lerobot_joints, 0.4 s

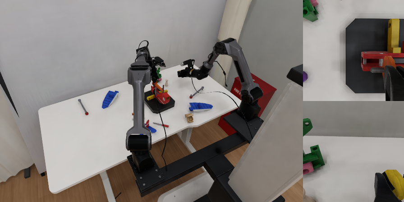R joints 7 133 -59 2 -46 0, 523 -246 80, 89 9 -44, 9 -100 -2, 25. L joints -27 137 -121 -17 69 64, 436 16 150, 2 -32 -95, -100 -6 0, 4. Camera -392 449 840, 66 -33 -68, -45 -89 0
{"right_j1.pos": 6.6, "right_j2.pos": 132.8, "right_j3.pos": -58.5, "right_j4.pos": 2.2, "right_j5.pos": -45.8, "right_j6.pos": -0.1, "right_grip.pos": 25, "left_j1.pos": -27.3, "left_j2.pos": 137.1, "left_j3.pos": -120.9, "left_j4.pos": -16.8, "left_j5.pos": 69.0, "left_j6.pos": 64.2, "left_grip.pos": 4}

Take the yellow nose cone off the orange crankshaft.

{"right_j1.pos": 5.9, "right_j2.pos": 141.3, "right_j3.pos": -63.2, "right_j4.pos": 1.2, "right_j5.pos": -50.3, "right_j6.pos": -0.3, "right_grip.pos": 15, "left_j1.pos": -27.3, "left_j2.pos": 137.1, "left_j3.pos": -121.0, "left_j4.pos": -16.8, "left_j5.pos": 69.0, "left_j6.pos": 64.1, "left_grip.pos": 0}
